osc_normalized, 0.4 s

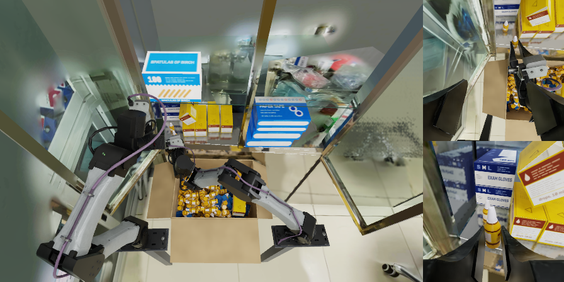R 411 190 109, 96 21 17, 20 -98 7, 22. L 277 250 308, 83 0 -56, -1 -100 -2, 87. Camera -176 44 958, 55 -2 -83, -2 -100 0

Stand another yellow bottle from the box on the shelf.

[0.125, 0.018, -0.038, 0.007, 0.004, -0.015, 0.82, 0.000, 0.000, 0.000, 0.000, 0.000, 0.000, -1.00]
